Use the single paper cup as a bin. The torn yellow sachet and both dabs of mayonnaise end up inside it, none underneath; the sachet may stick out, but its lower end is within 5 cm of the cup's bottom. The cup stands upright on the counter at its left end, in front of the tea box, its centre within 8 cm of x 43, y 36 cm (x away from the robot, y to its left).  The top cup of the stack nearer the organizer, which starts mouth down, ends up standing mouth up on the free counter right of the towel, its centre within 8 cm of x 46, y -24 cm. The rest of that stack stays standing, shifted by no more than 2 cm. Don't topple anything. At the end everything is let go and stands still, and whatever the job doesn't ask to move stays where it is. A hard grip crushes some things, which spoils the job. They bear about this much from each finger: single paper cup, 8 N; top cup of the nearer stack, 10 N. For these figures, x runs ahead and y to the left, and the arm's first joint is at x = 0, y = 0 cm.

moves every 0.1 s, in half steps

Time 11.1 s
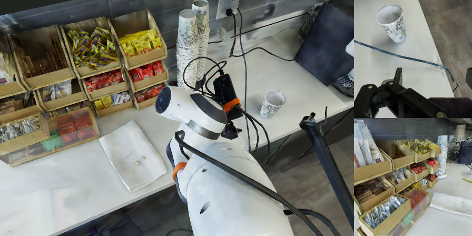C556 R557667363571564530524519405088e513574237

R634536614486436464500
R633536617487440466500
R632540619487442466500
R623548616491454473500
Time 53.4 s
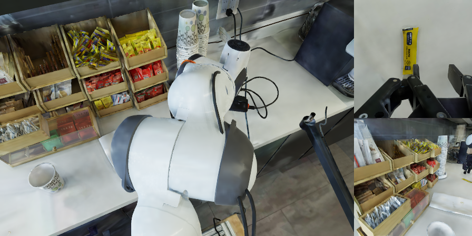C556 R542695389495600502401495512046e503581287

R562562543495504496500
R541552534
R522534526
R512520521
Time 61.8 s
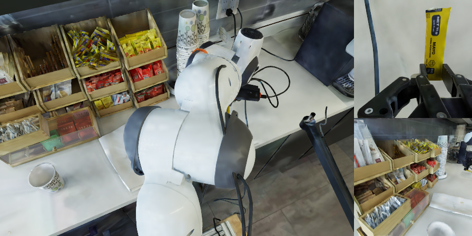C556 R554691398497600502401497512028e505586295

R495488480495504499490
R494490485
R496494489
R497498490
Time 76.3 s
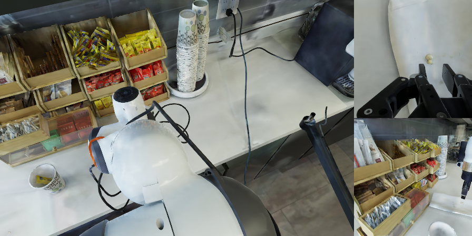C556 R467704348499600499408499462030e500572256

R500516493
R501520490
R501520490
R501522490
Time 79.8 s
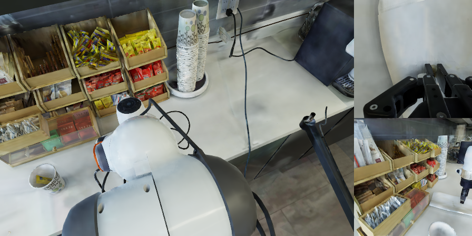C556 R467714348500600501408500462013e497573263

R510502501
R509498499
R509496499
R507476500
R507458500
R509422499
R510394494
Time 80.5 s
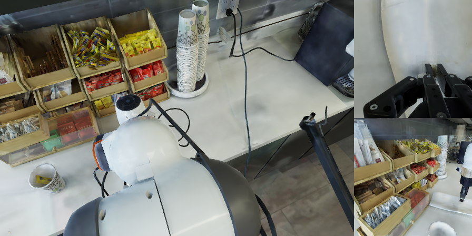C556 R467712349500600501408500462013e498573262

R511376491
R509372488
R510396485
R509422483
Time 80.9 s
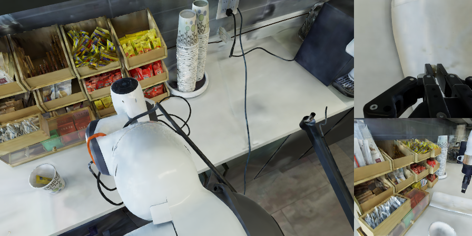C556 R467695351499600502408500461013e503572251

R509454483
R509478483
R508490486
R506494487
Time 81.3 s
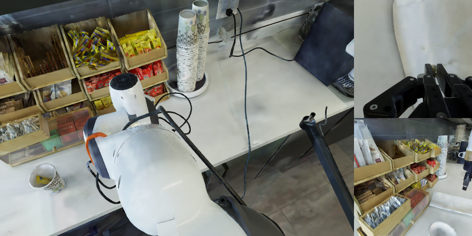C556 R468690350499600503408500461013e504572247

R506494487
R506494487
R506494487
R506492490
R503492494
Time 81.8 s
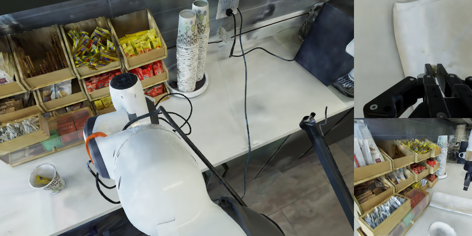C556 R468690349500600501408500462013e504572247

R502494496
R501496497
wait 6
R488496495500494500500
R477492493500486500500
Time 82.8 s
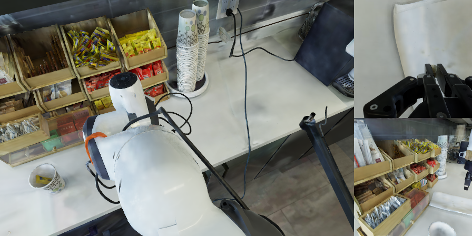C556 R468689348500600501408500461013e505572246

R443482482500468500500
R416474475498452501500
R382462465498436501500
R361456456498424501500
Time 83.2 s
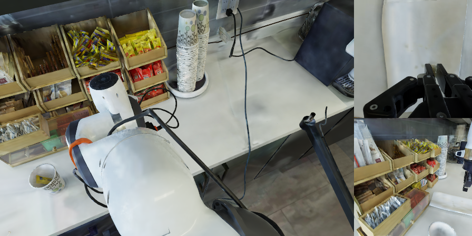C556 R457686344502600501419502442013e504572245

R347456453497420502500
R342460451496418505500
R340470452496420505500
R338482453493424504500
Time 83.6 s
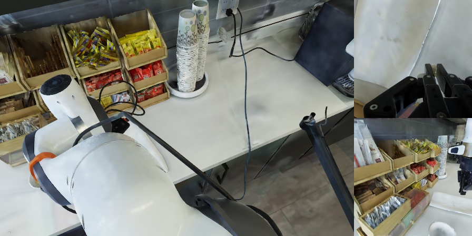C556 R437679337502600503444504417013e504572245

R335496455492428502500
R329504457490432503500
R327510458490434503500
R325512459490434503500
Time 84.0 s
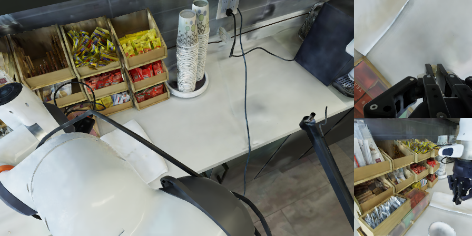C556 R412676329501600504479504402013e497572251

R334518462489438502500
R344524464489442502500
R374542474491454501500
R401558481491464501500
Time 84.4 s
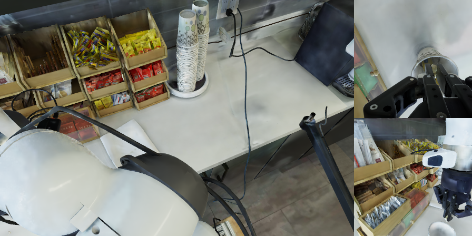C556 R393678322501600502505502400013e487573258

R436574493494476501500
R456584505495484503500
R468582509498490504500
R476576510499492505500
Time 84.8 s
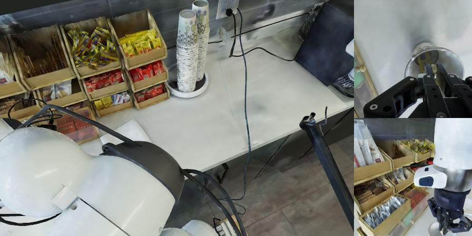C556 R388688321503600499510499401013e481575263

R480562509500494504500
R483548507501494506500
R485534506501494506500
R487524505501496506500
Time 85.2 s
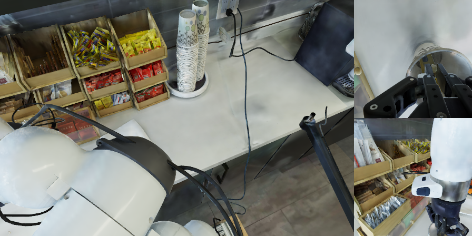C556 R387693321503600499511499401013e478576265

R490518506501496506500
R490516506501496506500
R490516506501496506500
R490516506501496506500
R490516506501496506500
R493516504500496504500
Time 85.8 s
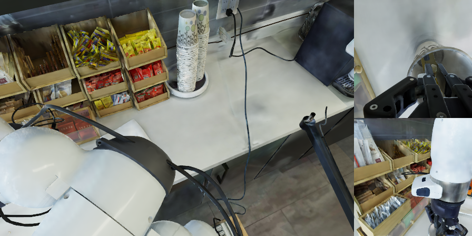C556 R387694322501600500512500401013e478576266

R495514503
R496508500
R495504499
R496500498
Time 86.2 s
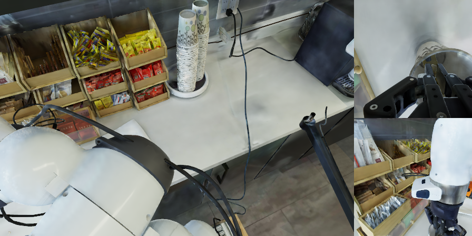C556 R387695322501600500513500401013e478576266

R496500498
R496500498
R496500498
R496500498
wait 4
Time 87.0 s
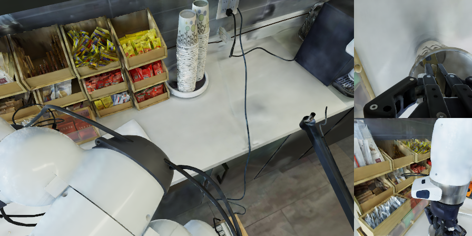C556 R386695322500600500513500401013e478576266

hold
hold
hold
hold
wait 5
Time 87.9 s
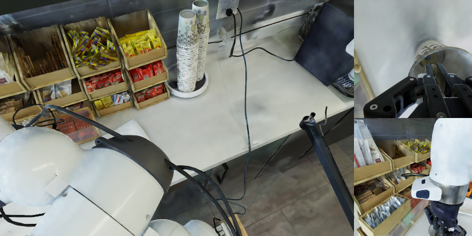C556 R386695322500600499513499401013e478576266

R500500500500500500509
R500500500500500500509
R500500500500500500507
hold
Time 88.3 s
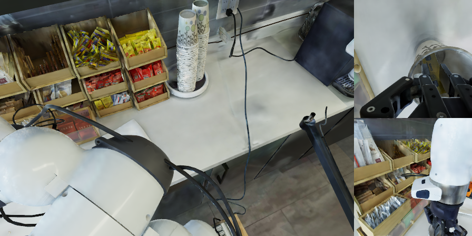C556 R386695322500600499513499401022e478576266

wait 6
R500496500
R500492500
R500470500
R500450500
R510422506501500502500
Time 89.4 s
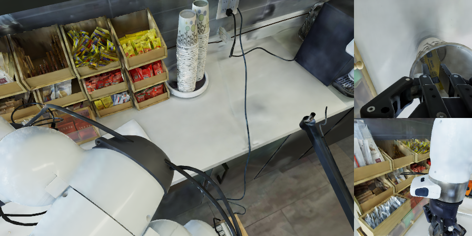C556 R385693323499600500513500401021e478576265

R526400508499500503500
R561398522498502513540
R593404536496502521540
R635424556495504531540
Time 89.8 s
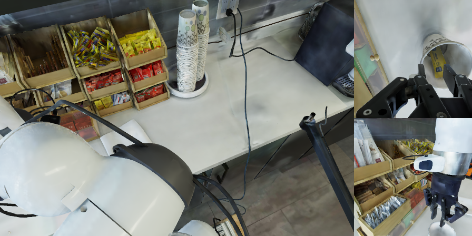C556 R389680328490599499512500401037e486574261

R663444565495504540540
R675458569497506546540
R677464568499506549534
R672466564499506549525
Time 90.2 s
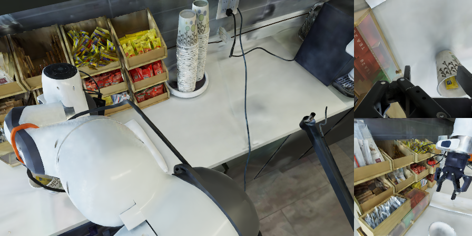C556 R413673342467594496509499400072e500572254

R665466561500506551516
R659464562500504551507
R654464561500504551500
R647458562500506551500
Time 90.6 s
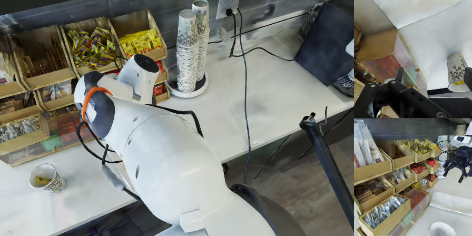C556 R435670354446584498505501400084e509572250

R640454564503510552500
R630442575509520555500
R624430585516528555500
R617424594522538557500
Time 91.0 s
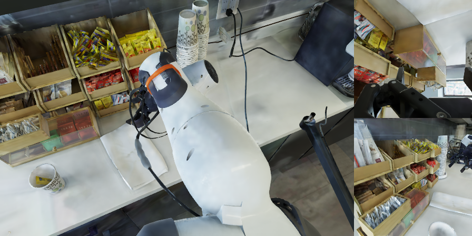C556 R461662370424563514488507401084e516573251

R616420599526546557500
R614420600529550557500
R615420602531550556500
R617422605531552556500
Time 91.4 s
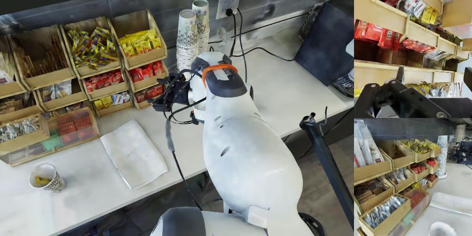C556 R480650386418533546456514411084e519574251

R615422606531552556500
R613424610531552556500
R611426614531550554500
R604432615528548548500
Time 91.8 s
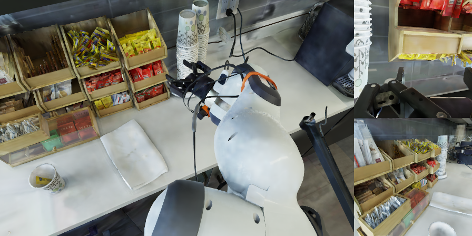C556 R500638402432499573427508432084e517574257

R600440615527544542500
R580452613519534528500
R564464609510526517500
R540478600501516506500
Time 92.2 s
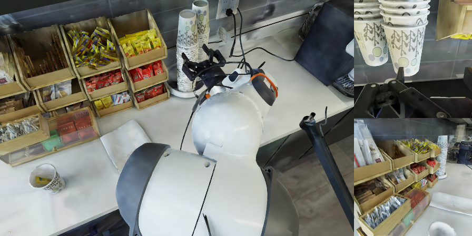C556 R515630417452481586413501451084e508575270

R526482592497508502500
R513488569
R506492554494498501500
R501498534494498501500
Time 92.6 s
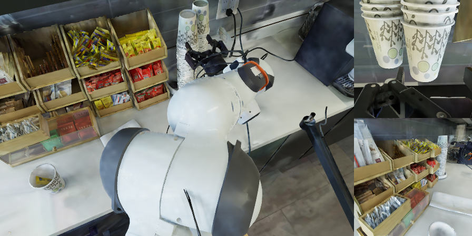C556 R518628426456482588411502455084e501577278

R500500521495496503500
R500500512496496505500
R501500509496496505500
R500498507496496505500
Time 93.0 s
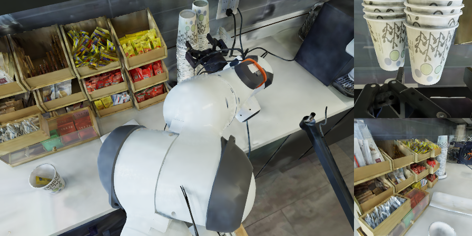C556 R519628427456483588411503455084e500577279

R497498506497496506500
R497498506497496506500
R496498505496496505500
R496498505496496505500
R496498505496496505500
R496498505496496505500
R496498505496496505500
R496498505496496505500
R496500505
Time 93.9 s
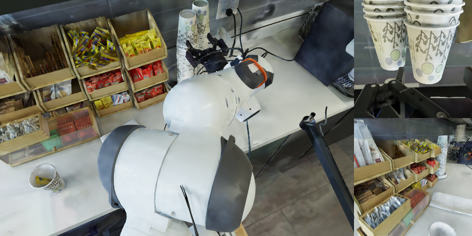C556 R519628428456482588411501455084e500577279

R496502505
R495504503
R494504501
R496504500
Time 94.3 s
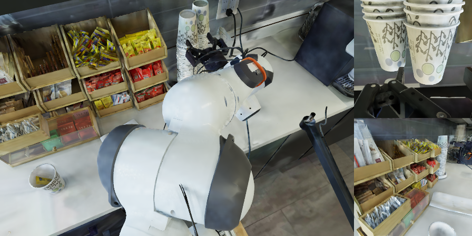C556 R519628428455483588411500455084e499577280

R496502500
R497502499
R496502500
R496502500
R496502500
R496502500
R497504499
R494502506
R492502510
R490502515
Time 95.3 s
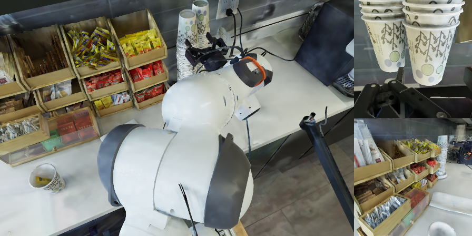C556 R518628429455483588411500454084e499578280

R490502518
R491502517
R494500517
R495500519
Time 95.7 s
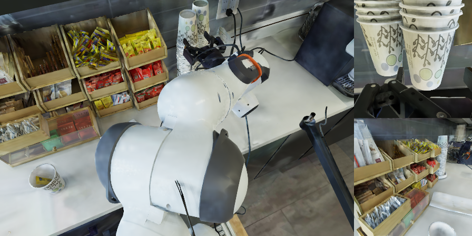C556 R516628430454484587412500453084e498578282

R496498521
R495498524
R496498521
R496498521
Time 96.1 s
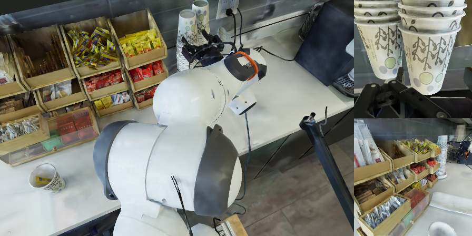C556 R515628433453484587412500453084e496579284

R499498522
R497498523
R497498523
R495498524
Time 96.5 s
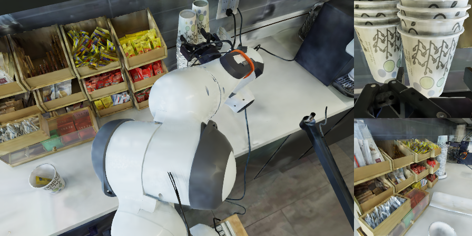C556 R513628435453484587412500453084e495580286

R496498525
R496498525
R498498524
R499498522
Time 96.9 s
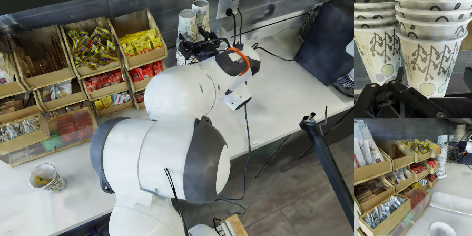C556 R512628438453484587412500453084e493581288

R500498521
R499498522
R500496523
R498496524
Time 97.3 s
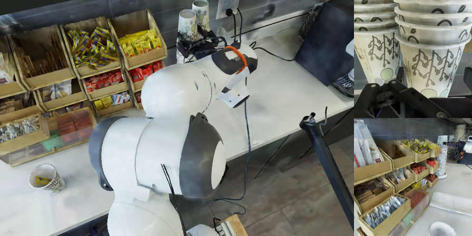C556 R511628440453484587412500453084e492583290

R496496525
R496496525
R496496525
R498496524
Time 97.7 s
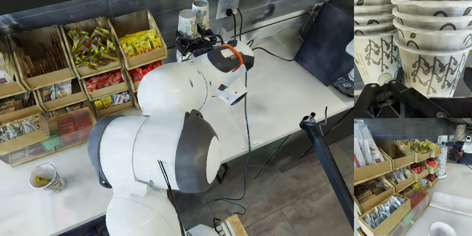C556 R509628443453484587412500453084e491584291

R500496521
R503496517503504501491
R504494511503504501491
R507494508503504501493
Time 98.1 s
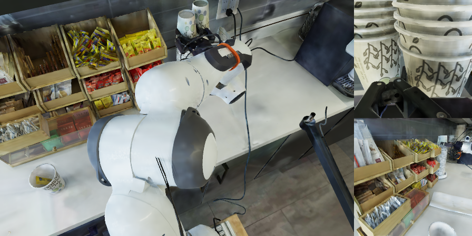C556 R509629444453484587412500453074e490585293

R506492506
R506492506
R506492506
R505492504
R505494504
R505494504
R505494504
R505498504
R505502504
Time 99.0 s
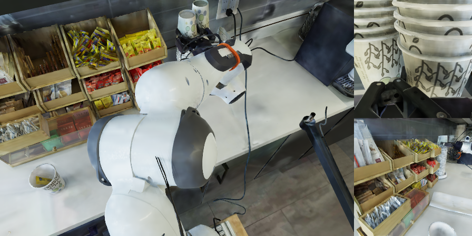C556 R509629445454484587412500453075e490585293

R505508504
R502510503
R504512502
R503512501
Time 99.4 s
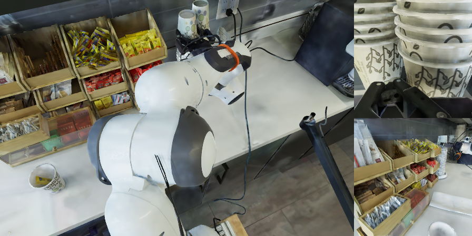C556 R509630445454484587411499454075e490585294

R503516501
R503520501
R502524499
R502528499
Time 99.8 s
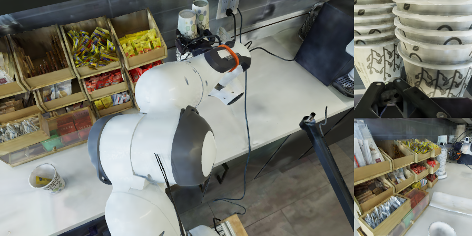C556 R509630445455483588411498454075e490585294

R502532499
R502538499
R501542497
R501546497
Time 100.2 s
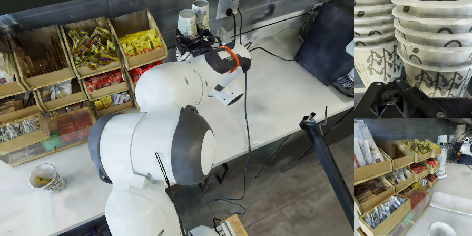C556 R509630445455481587411498454075e490586295

R501550497499500494500
R501554497499500494500
R500500500500500500500
hold
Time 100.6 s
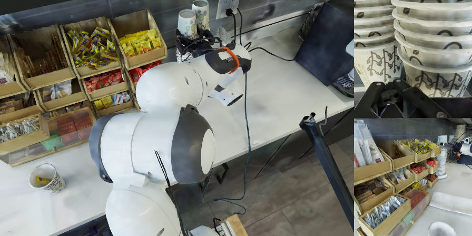C556 R509630445455481587412498453075e490586295

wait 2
R500498500
R500494500
R500482500
R499470498
R498446497
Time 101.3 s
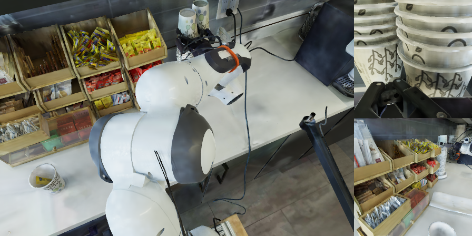C556 R510630446455481587411498454075e490586295

R497426495
R497404490
R496390489
R496382486
